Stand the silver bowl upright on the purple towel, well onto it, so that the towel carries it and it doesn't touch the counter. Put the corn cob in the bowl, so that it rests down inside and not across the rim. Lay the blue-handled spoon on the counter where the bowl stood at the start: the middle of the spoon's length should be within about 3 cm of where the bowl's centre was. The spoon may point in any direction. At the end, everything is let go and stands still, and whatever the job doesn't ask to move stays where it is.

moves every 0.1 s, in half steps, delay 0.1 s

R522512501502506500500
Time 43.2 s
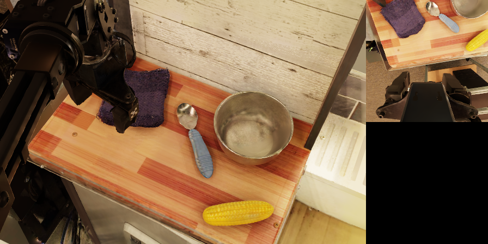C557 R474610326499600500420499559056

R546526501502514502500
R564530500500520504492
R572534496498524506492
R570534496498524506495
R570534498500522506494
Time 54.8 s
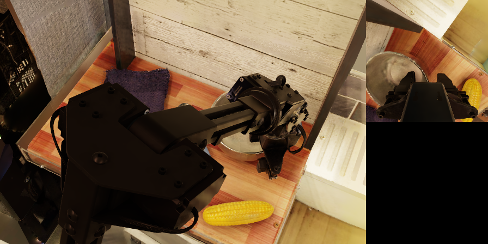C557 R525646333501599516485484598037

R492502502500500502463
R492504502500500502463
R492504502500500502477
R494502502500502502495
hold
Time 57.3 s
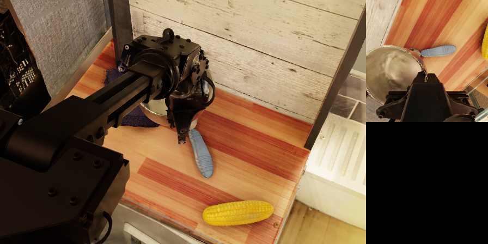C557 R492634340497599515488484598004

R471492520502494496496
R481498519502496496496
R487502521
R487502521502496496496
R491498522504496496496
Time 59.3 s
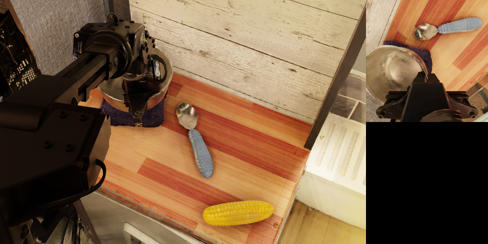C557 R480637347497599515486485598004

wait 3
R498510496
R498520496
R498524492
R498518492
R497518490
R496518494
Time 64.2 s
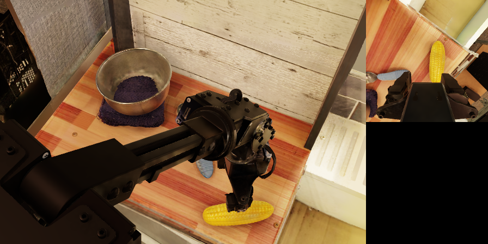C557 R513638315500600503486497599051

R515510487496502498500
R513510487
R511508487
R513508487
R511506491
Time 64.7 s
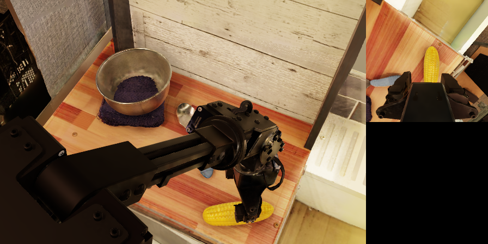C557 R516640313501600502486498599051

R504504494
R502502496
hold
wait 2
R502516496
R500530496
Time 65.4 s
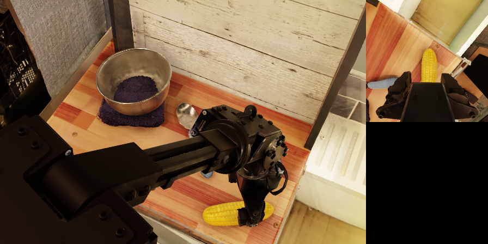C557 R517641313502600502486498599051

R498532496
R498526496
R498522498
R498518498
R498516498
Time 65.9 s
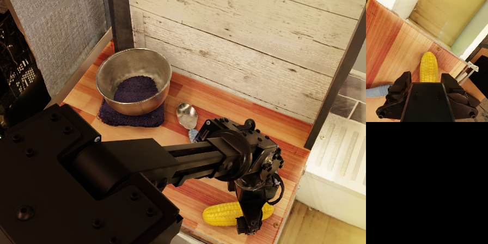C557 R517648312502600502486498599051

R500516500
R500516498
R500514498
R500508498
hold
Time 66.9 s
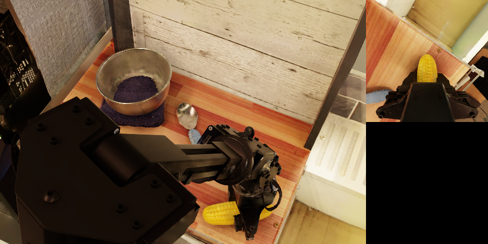C557 R517651312502600501486499599030

R500500500500500500485
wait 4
R497470510500496500490
R495440520500492500490
R475430549502478498490
R460428576504464496490
R448446577504460496490
R452462571504466496490
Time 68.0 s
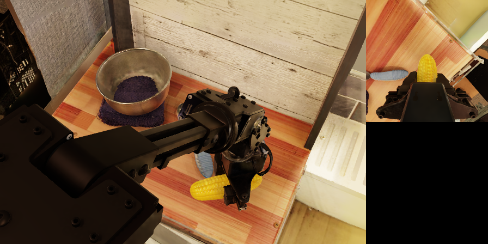C557 R510639321500600499469501595030

R454468562502468498490
R454472562502468500490
R452474563502470500490
R452476561502470500490
R448478561502470500490
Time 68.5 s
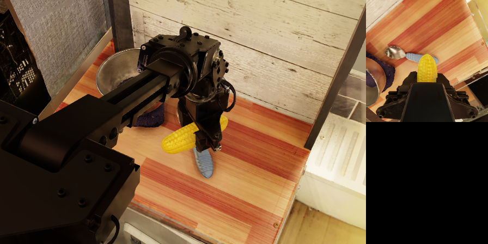C557 R501633333501600500449500586030

R448480563502470500490
R448480563500470500490
R446482563500470500490
R448486561502470500490
R451490555500474500490
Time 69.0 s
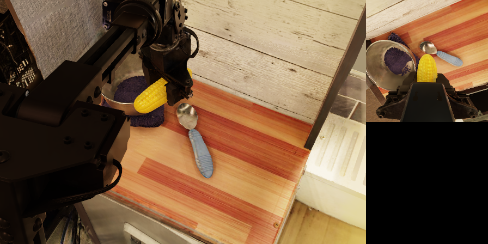C557 R489628349502600501428500569030

R464492538500482500490
R470500532502484500490
R474508529500484502490
R475508525500486502490
R477506521500488500490
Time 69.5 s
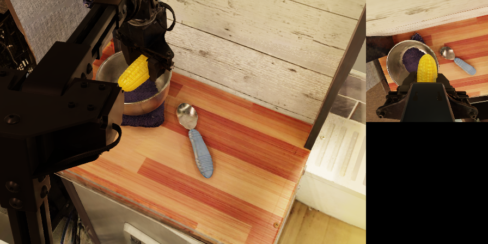C557 R483629357502600501420501559030

R481504517500490500490
R483502515500492500490
R485502513500492500490
R483502513500492500490
R483500515500492500490
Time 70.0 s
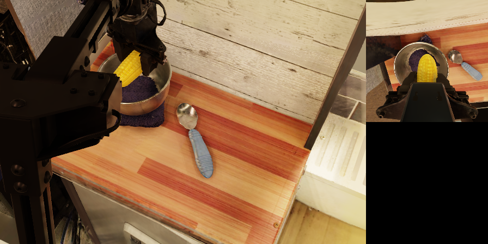C557 R480630360502600501416501555030

R487500511500492500490
R490500505
R494496504
R494496504
R494496504
R492496502
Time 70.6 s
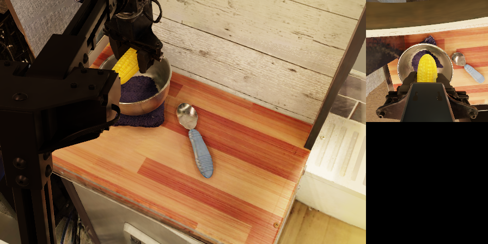C557 R479630362502600501415501553030

R494496502
R496498502
hold
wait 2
R500520498
R502538496
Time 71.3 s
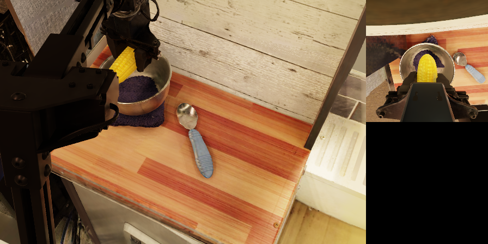C557 R479630362502600501414501552030

R500530498
R500530494
R502532496
R502532496
R500524496
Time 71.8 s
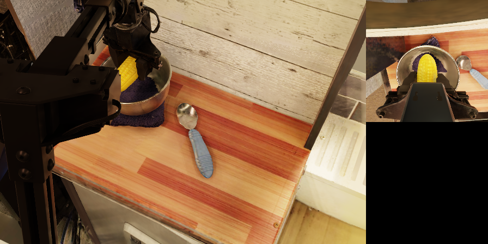C557 R479637362502600502414501551030

R502518498
R502518498
R502520496
R502520496
R502520496
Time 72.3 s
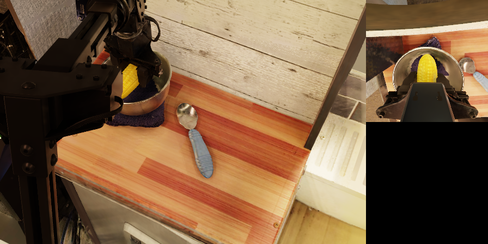C557 R478641362502600501414501551030

R502518496
R502514496
R502508498
R502504498
R502504498
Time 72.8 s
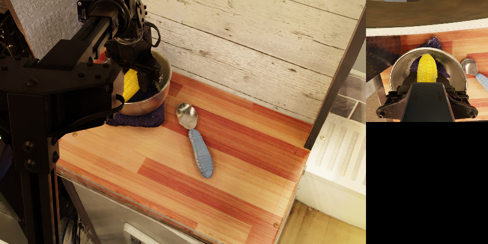C557 R478643362502600501414501551030

R502504498500502502519
R502504498500502502519
R502504498500502500513
hold
hold
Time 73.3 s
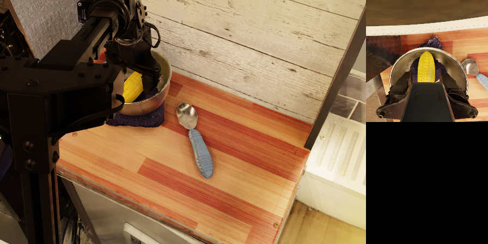C557 R478643362501600501414501551047

hold
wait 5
R500466504
R500434506
R510418497500486500500
R522408495506472500500
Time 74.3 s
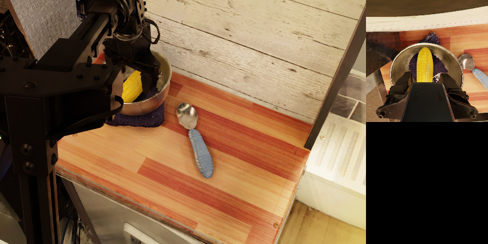C557 R478636361501600498412502547047

R536438474506466500500
R551464457504466500500
R540482464502482500500
R542498464502484500500
R547506457502470500500
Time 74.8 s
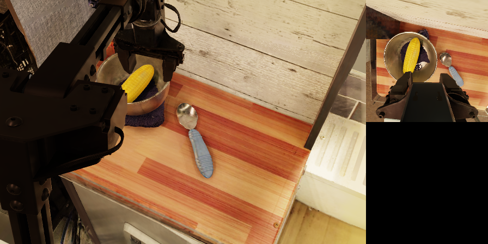C557 R487628353501600501402501520047

R536502466500482500500
R540508466502484500500
R544520458502470500500
R536514466500482500500
R536518470502484500500
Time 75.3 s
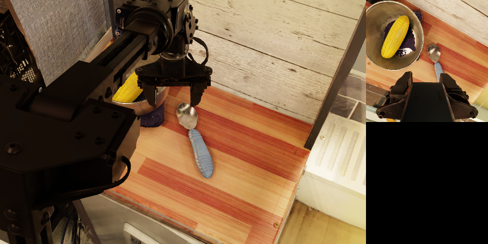C557 R496633344501600500400501499047

R532526470502476498500
R530528466500480500500
R521512481500490500500
R515512489500494500500
R511520491500488500500
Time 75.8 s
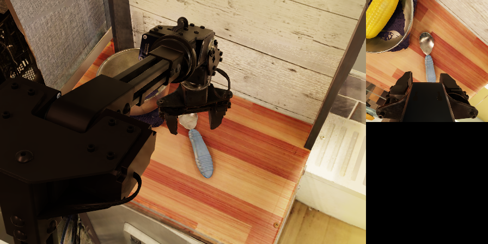C557 R502638339502600502402502481047

R511520489500490500500
R509520488498492500500
R509516490498492500500
R506514492500492500500
R506514492500494500500
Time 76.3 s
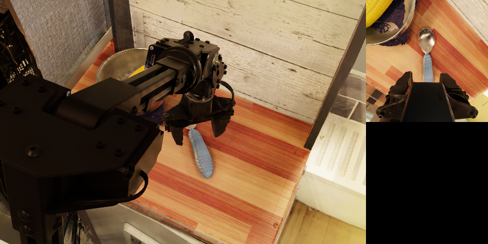C557 R503642337502600502404502473047

R508514492500494500500
R506512494
R504506496
R504502498
R504502498
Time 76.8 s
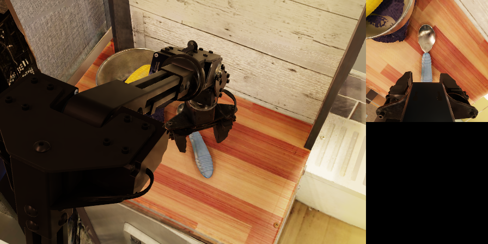C557 R504644336502600502404502470047

hold
hold
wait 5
R500512500
R500522500
R498526496
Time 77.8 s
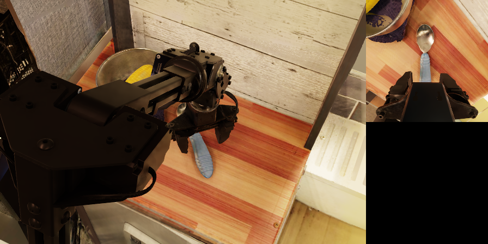C557 R505646337502600502405503470047

R498522496
R498518498
R500516498
R500514498
R498516498
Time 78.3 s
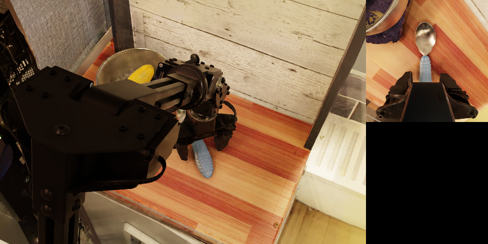C557 R505651336502600502405503470047

R498512498
R498508498
hold
hold
hold
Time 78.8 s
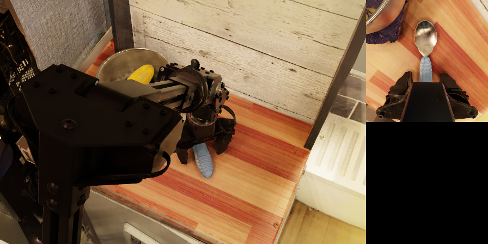C557 R504653336502600502405502470047

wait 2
R500500500500498500460
R500500500500498500460
R500500500500500500467
R500500500500500500477
R500500500500500500477
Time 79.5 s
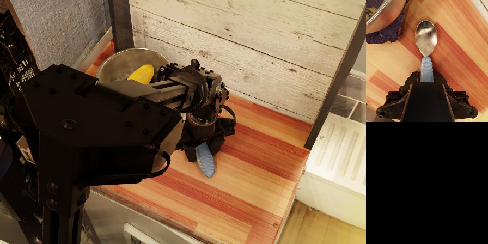C557 R504653336502600502405502470024

R500500500500500500477
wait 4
R506472502
R510446507
R538452508
R566466510
R562484502
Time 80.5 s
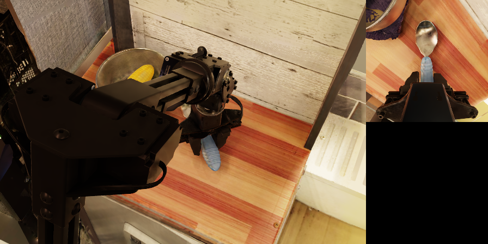C557 R510646337502600501405502468024

R558498499
R554506501
R550508501
R542508498
R528504500
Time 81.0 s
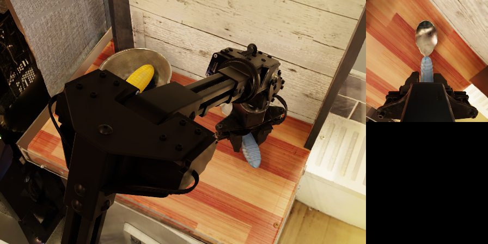C557 R522647337502600501405503470024

R514508501
R508514502
R506514502
R508512502
R510512503
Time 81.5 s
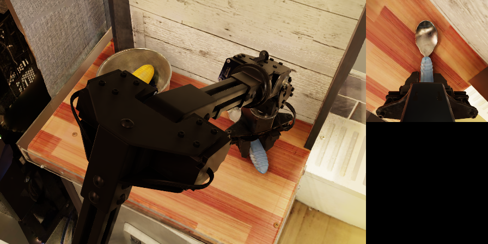C557 R524650337501600500405501470024

R508512504
R508512502
R506506502
R506500504
R504500502
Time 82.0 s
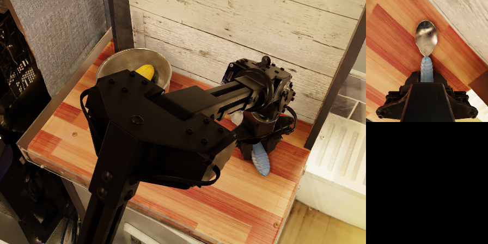C557 R525652337501600500405501470024

R504500502
hold
R504498502500500498514
R502500500500500500514
R500500500500500500511
hold
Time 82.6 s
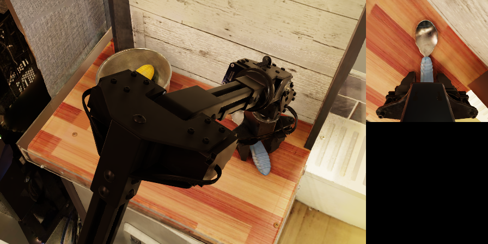C557 R525653337501600500405501470036

hold
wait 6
R500476500
R498454500
R498430498
R498414498
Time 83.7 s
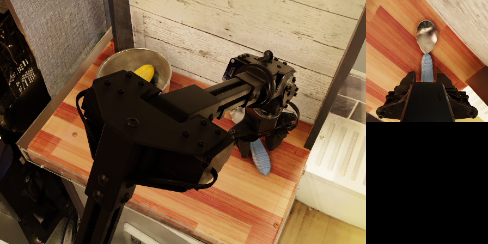C557 R525648337501600500405501470036

R493414488
R487418477
R489428479
R495436486
R498464492
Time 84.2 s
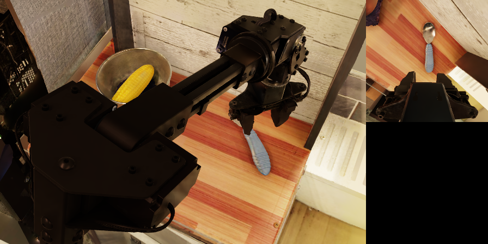C557 R523627334502600501405502470036

R498486496
R500496496
R500498496
R498498498
R498498496
R500498498
hold
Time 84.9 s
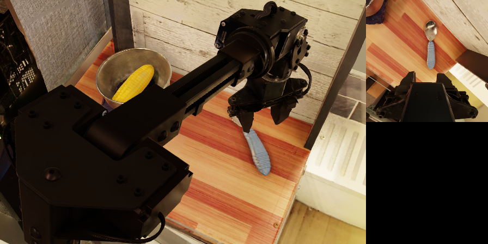C557 R523626333502600501405502470036

hold
hold
hold
hold
hold
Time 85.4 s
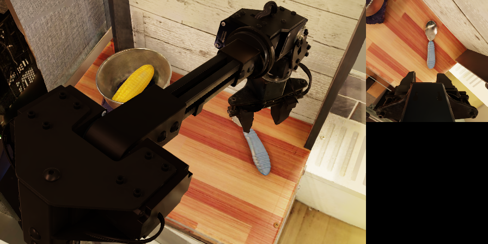C557 R523626333502600501405502470036

hold
hold
hold
hold
hold
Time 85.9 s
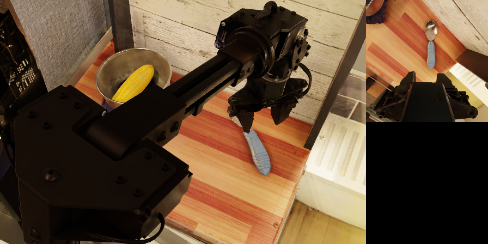C557 R523626333502600501405502470036

hold
hold
hold
hold
hold
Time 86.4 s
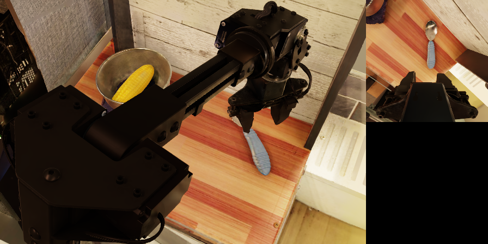C557 R523626333502600501405502470036

done
